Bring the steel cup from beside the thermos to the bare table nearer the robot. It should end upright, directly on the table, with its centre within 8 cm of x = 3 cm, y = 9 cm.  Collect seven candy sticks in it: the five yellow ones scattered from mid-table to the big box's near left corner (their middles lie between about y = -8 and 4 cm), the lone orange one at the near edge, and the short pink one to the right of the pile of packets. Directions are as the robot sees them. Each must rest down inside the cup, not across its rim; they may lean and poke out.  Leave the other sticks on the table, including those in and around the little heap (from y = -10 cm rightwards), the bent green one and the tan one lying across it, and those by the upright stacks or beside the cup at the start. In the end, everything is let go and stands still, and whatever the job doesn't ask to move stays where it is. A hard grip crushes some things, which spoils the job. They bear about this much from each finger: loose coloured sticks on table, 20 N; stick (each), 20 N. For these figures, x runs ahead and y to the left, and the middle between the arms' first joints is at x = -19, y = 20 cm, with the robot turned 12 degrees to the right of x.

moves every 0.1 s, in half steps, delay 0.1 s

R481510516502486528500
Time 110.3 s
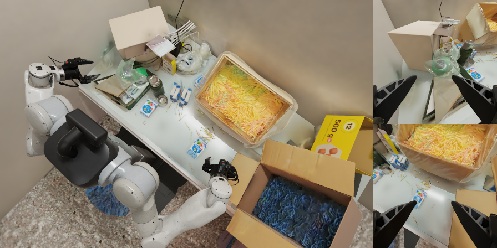C578 R536749258514582555597500475082e469721185 L376752381570558541551499414083e334727276

R461520529507474557500
R452530544505474557500
R442538556503478549500e575466505
R428540569498482538500e558478510
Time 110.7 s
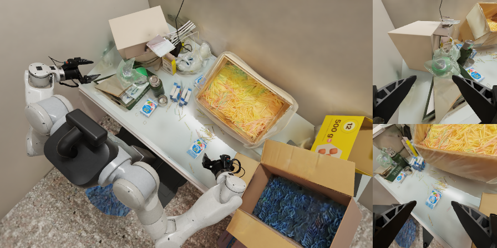C578 R526754268473577558593537494082e481717185 L376752381570558541551499414083e334727276

R427546570494484529500
R423542576493484519491
R426540577492488511491
R425536579492486502487
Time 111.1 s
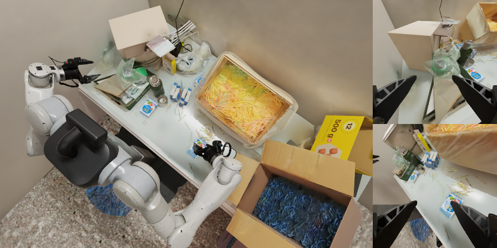C578 R512761283457574552587550500075e493713190 L376752381570558541551499414083e334727276

R419546573485486496491e597422528
R413546574484482490487e593444552
R419542573485480483491
R426534577489478476486
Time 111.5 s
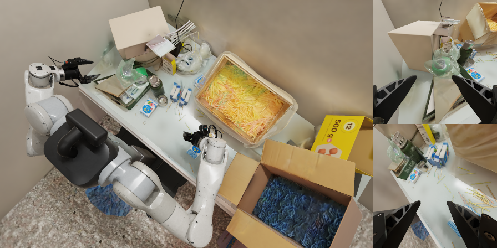C578 R497771298458582540590544503059e508704198 L376752381570558541551499414083e334727276

R427530580492476473490e566494608
R429530584494472468487e562494628
R425532590496466464491e554498649
R424532593500460462487e539500663
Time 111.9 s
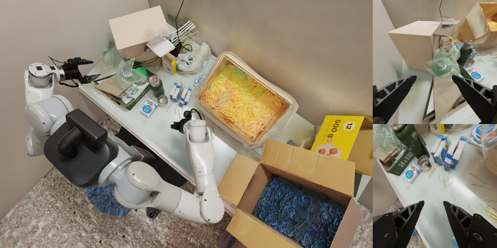C578 R483777313469590531595528516043e518704219 L376752381570558541551499414083e334727276

R429532593503458463491e521500662
R434530586506454471487
R439530582509452476491
R448526568509448482494
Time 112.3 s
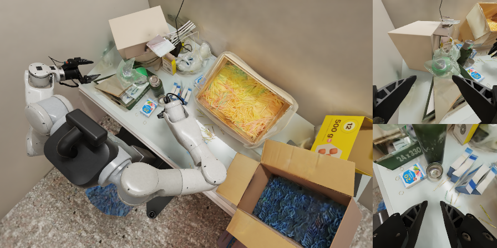C578 R469784331480594527588506547027e520703248 L376752381570558541551499414083e334727276

R456520558510444489500
R477512546506438495500e496426595
R487508537504432500500e491422588
R509502524503460496500
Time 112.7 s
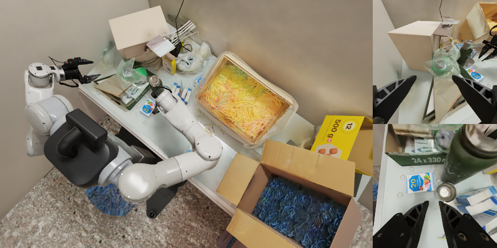C578 R460787341469593521558501581026e518697265 L376752381570558541551499414083e334727276

R512502507500490496500
hold
hold
hold
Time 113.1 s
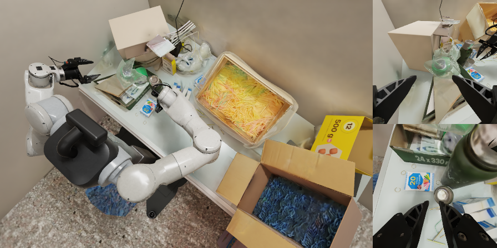C578 R461787341470593520555500584026e517693270 L376752381570558541551499414083e334727276

R491516509502498504500
R480532518503496507500
R478550515503496507500
R483554510503496507500
R491548504504496509500
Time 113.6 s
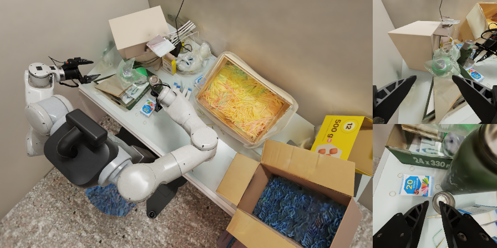C578 R457794345465591522552499586026e515696272 L376752381570558541551499414083e334727276

R497538499504496509500
R501522497500498504474
R501510497498500501474
R497502499500500500487e499510494
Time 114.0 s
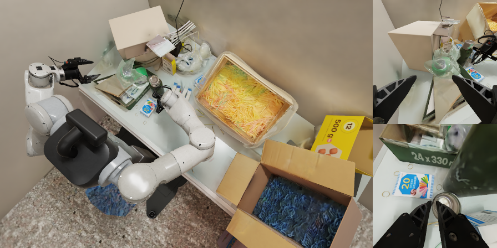C578 R457799345461589523550500587004e513700272 L376752381570558541551499414083e334727276

R499500498e501508493
hold
hold
R500490500
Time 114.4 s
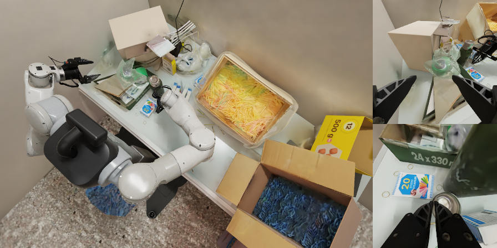C578 R457799345461589523550500587004e514700272 L376752381570558541551499414083e334727276

R500480500
R500464496
R500456491
R500468496
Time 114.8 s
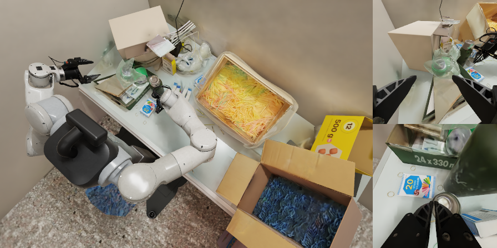C578 R457794343461589522550500587004e515698271 L376752381570558541551499414083e334727276

R499486503
R500496504
R502498504
R502498504
R502498504
hold
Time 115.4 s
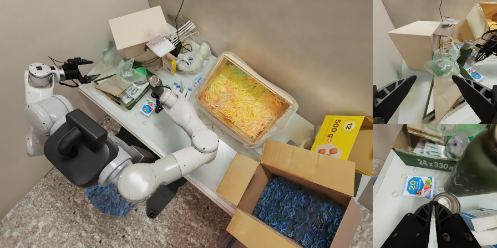C578 R457792344461589523550500587004e516697269 L376752381570558541551499414083e334727276

hold
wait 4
R496500473500506500496
R495500447500510500496
R486500409499510503496
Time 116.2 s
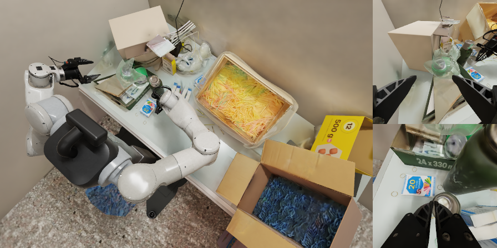C578 R458792339463589525554499584004e518698264 L376752381570558541551499414083e334727276

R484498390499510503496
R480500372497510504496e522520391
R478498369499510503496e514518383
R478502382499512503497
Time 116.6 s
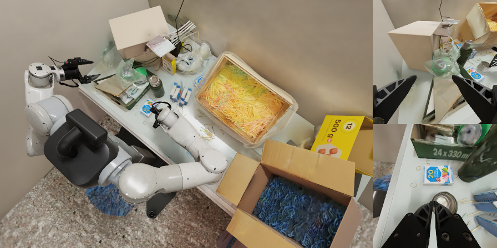C578 R456792316465589528561498579000e523699246 L376752381570558541551499414083e334727276

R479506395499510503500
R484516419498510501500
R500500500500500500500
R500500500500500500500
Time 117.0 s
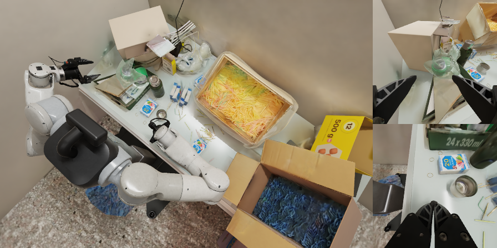C578 R454794303466589529565500576000e523700233 L376752381570558541551499414083e334727276

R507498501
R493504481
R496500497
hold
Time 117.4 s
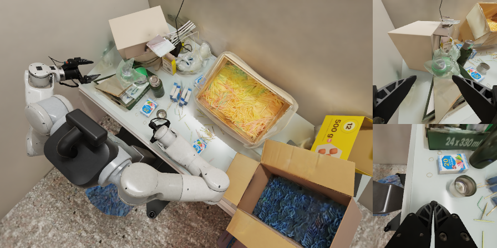C578 R455794303467589531566498575000e523700235 L376752381570558541551499414083e334727276

hold
R500482513495496494526
R505466529489492490526
R509464566491488486519
R518478582491490485500
R518490576491490485500
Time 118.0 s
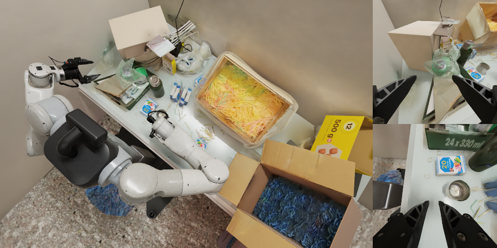C578 R456789312473594520560500580025e523699245 L376752381570558541551499414083e334727276

R517496560491492485500
R511498532494496492500
R503498512e499486522
R503500501e502488508
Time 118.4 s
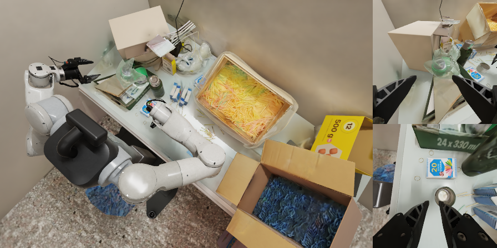C578 R458789319478596515558501582025e521698257 L376752381570558541551499414083e334727276

hold
hold
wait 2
R493514510
R486528518
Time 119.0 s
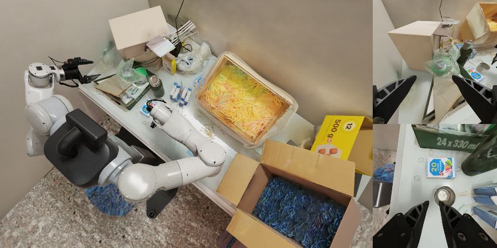C578 R458789320479596515557500582025e521698259 L376752381570558541551499414083e334727276

R484540514
R491544509e485508529
R495538503e490500525
R503528501
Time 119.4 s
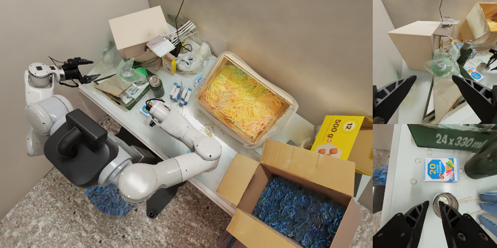C578 R455797322478596515557500582025e518700263 L376752381570558541551499414083e334727276

R503516501499500498475
R501508497499500498475
R499502498500500500487
R498502496e501482513
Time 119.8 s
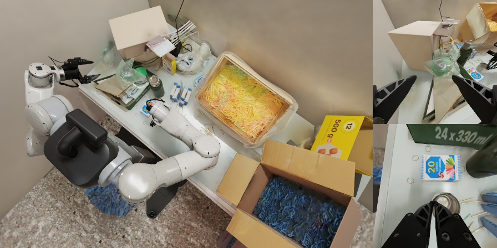C578 R456798323479597515557500582003e518699265 L376752381570558541551499414083e334727276

R498502496e501478517
R500502496
R502492495
R500482496
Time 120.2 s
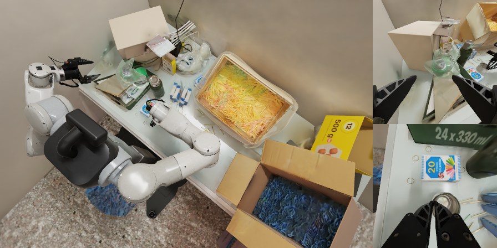C578 R456798322479597515557500582003e518697266 L376752381570558541551499414083e334727276

R497466495
R497454495e512458503
R498468496e508464507
R501488502
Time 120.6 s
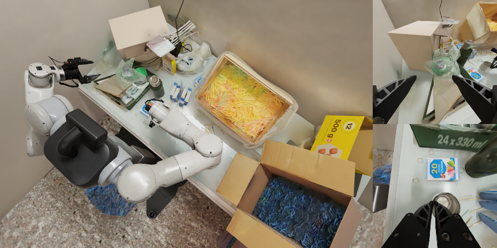C578 R455792321479597515557500582003e519694265 L376752381570558541551499414083e334727276

hold
hold
hold
R498498472500504500497
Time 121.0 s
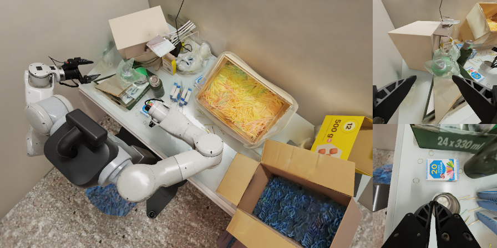C578 R455792321479597515557500582003e520693263 L376752381570558541551499414083e334727276

R496498444502510499497
R491506414498512501497
R485508401497512504497e515510438
R487516416498512501497e509508454
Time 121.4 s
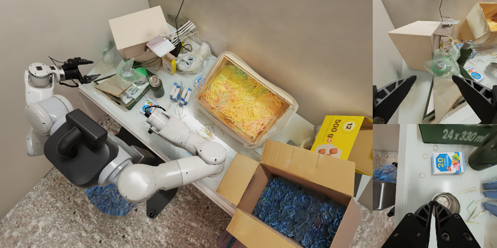C578 R455792307481597518564499577003e522695256 L376752381570558541551499414083e334727276

R489524434498510501497
R490526460499512503497
R496528478498512501497
R498520490498508501497e497500512
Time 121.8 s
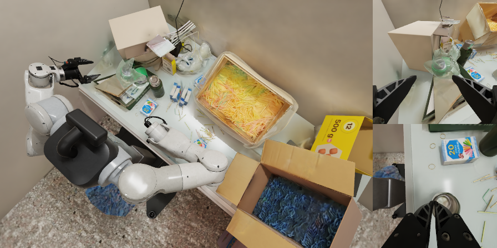C578 R454797298482597519570499572003e523697250 L376752381570558541551499414083e334727276

R498512496e499488522
R504504500
R504502500
hold
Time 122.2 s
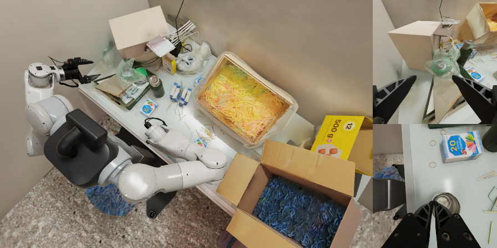C578 R453798298482597519571500571003e523697252 L376752381570558541551499414083e334727276

hold
hold
hold
hold
R502502499500500500515
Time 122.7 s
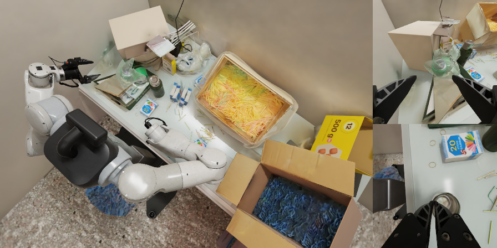C578 R453798298482597519571500571003e523697252 L376752381570558541551499414083e334727276

R502502499500500500515
R500500500500500500511
Re500486518
R498476501e505474515
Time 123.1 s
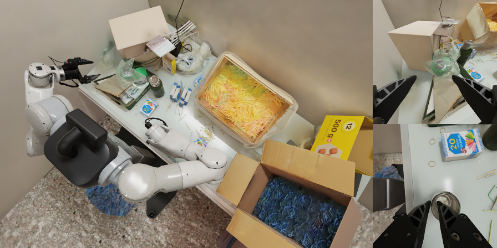C578 R454799298482597518571500570017e523696251 L376752381570558541551499414083e334727276

R501454502
R509444509509524500500
R518444516518548500500
R540468523520556504500
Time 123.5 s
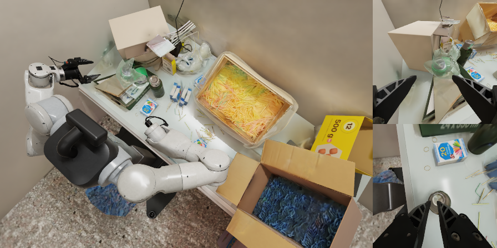C578 R457789300487595528582494557017e525693247 L376752381570558541551499414083e334727276

R561488536520554504500
R581512546519558502500
R584528547519558502500
R577546546518558500500
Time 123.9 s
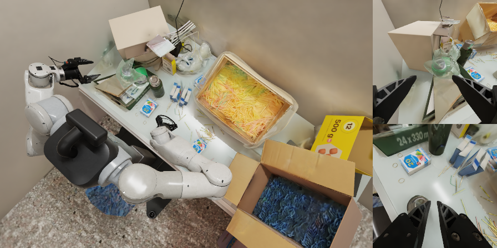C578 R472789310500589545598491519017e524697237 L376752381570558541551499414083e334727276

R569554543518558500500e480556494
R547554533519558502500e472566498
R533550524519558502500
R518542516517556503500
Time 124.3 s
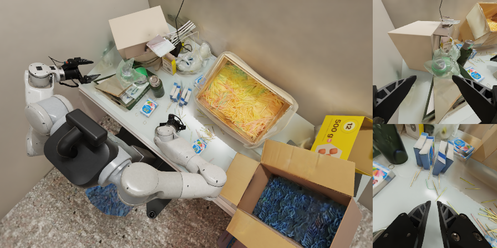C578 R484798319521582554597491476017e520707237 L376752381570558541551499414083e334727276

R514536511517556503500
R508530507520558504500
R504524505519558502500e447570505
R499516498510534502500e463546497
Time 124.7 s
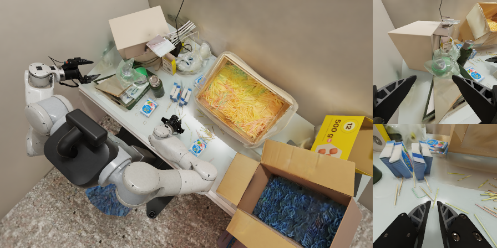C578 R488803322542574553579498439017e513718240 L376752381570558541551499414083e334727276

R493512494502510504500
R499504498
hold
hold
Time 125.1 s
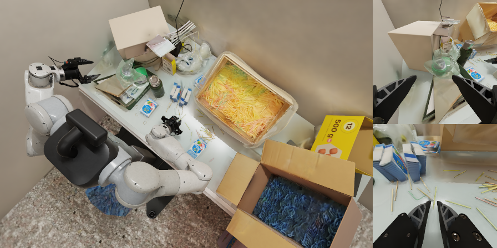C578 R487804321544574551577500436017e510722239 L376752381570558541551499414083e334727276

R499502498
R500504500
R500506500
R501506502
R499506503
R499506503
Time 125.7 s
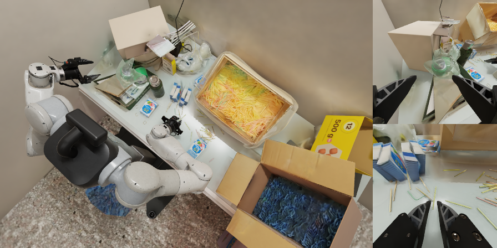C578 R487805322544574551576499436017e510722239 L376752381570558541551499414083e334727276

R498506501
R500504500
R499506498
R497506499
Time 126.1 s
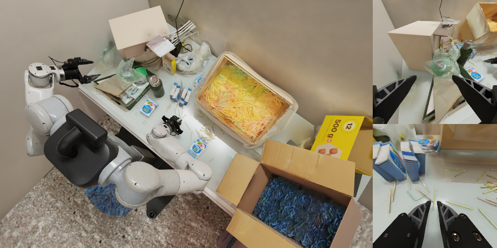C578 R488806322544574551576500436017e509722240 L376752381570558541551499414083e334727276

R496506497
R496506497
R497508499
R497508499
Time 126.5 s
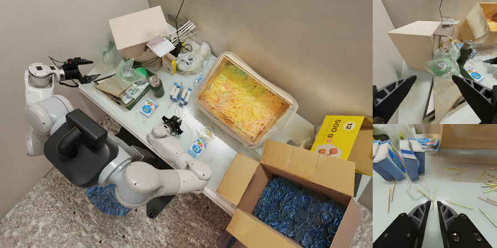C578 R488807322544574551576499435017e509723240 L376752381570558541551499414083e334727276

R497508499
R496508497
R497506499e492510493
R500500500
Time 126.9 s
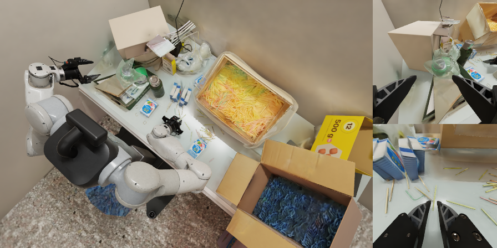C578 R488808322544574552577500436017e509723240 L376752381570558541551499414083e334727276

R500500500
hold
hold
R498502501
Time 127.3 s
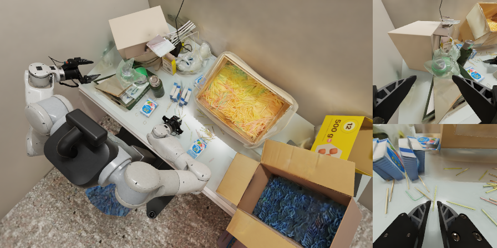C578 R488808322544574551576500436017e508724239 L376752381570558541551499414083e334727276

R498504501
hold
hold
R498502496
R498502496
R498502496
R498504496
R499502498
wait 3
R499502498500500500488
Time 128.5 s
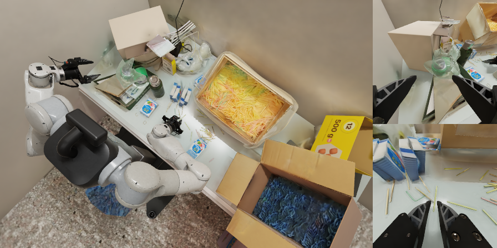C578 R488808323544574551576500435017e508724239 L376752381570558541551499414083e334727276

R499504498500500500488
R499502498498500501494
R499500498
R495490494
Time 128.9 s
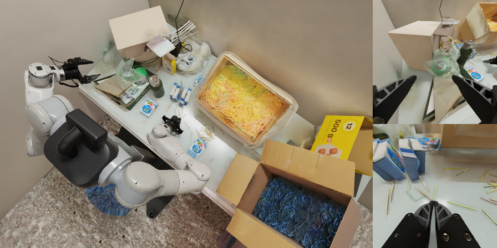C578 R488808323544574551576500436003e508724239 L376752381570558541551499414083e334727276

R489480492
R480466490
R472460487
R481474491e494506487
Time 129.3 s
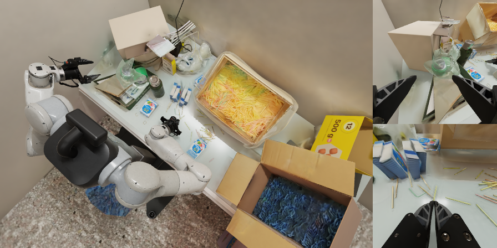C578 R484803319544575550576499435003e509723238 L376752381570558541551499414083e334727276

R493490499e493506490
R502496504
R501494506
R501494506
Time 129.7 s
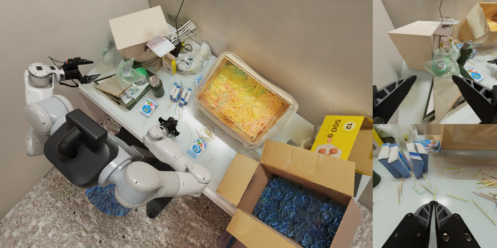C578 R483802319543575550576499436003e508724236 L376752381570558541551499414083e334727276

R503494505
R502496504
R502498504
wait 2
R493490494484478499500
R482482486466456498500
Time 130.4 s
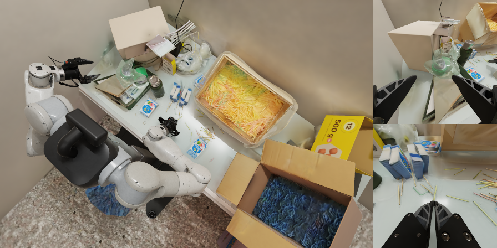C578 R482802318540577549580496441003e510722237 L376752381570558541551499414083e334727276

R478470482462448498500
R473464480462446498500
R466456474462446498500e519474509
R460450470463448497500e513480514
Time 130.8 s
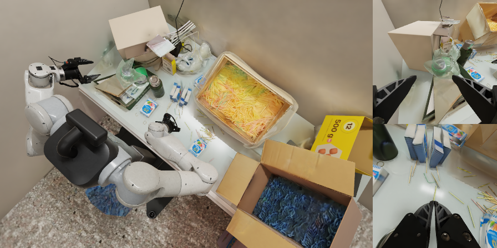C578 R476796312524590536596482480003e515715240 L376752381570558541551499414083e334727276

R455448466462448500500
R454446468462446500500
R460450472463448497500
R463456473463448497500
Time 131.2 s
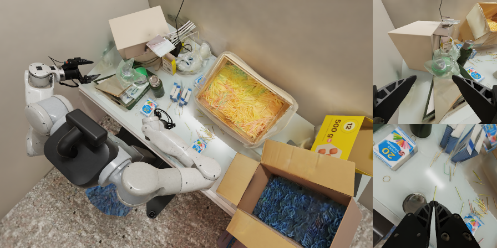C578 R467786304515598515596482522003e517709249 L376752381570558541551499414083e334727276

R469466477462446498500e507436600
R476474482461446496500e504386635
R493488490462446494500
R503496492464446493500
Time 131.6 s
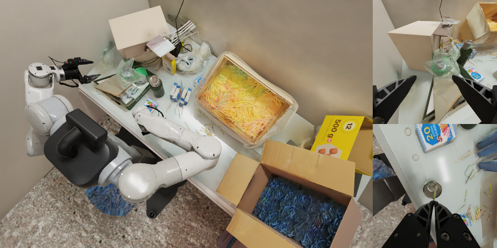C578 R458781298511599492580496560003e516694269 L376752381570558541551499414083e334727276

R519520498478466490500e440386608
R525540502491486491500e459462554
R515548499497498495500
R505544496
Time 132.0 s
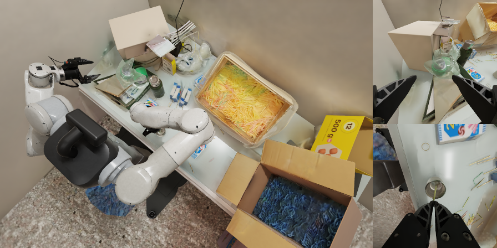C578 R461787299517597485570499572003e508678287 L376752381570558541551499414083e334727276

R499534494e481500520
R497524495e476484524
R505510502
R504504500
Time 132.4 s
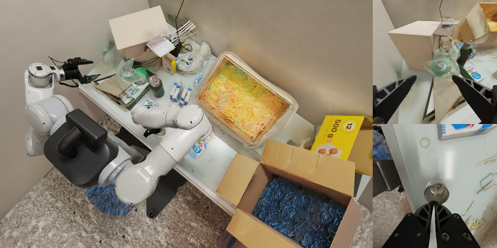C578 R460792298517597485570499572003e505679290 L376752381570558541551499414083e334727276

hold
hold
hold
R502500499500500500508
R500500500500500500508
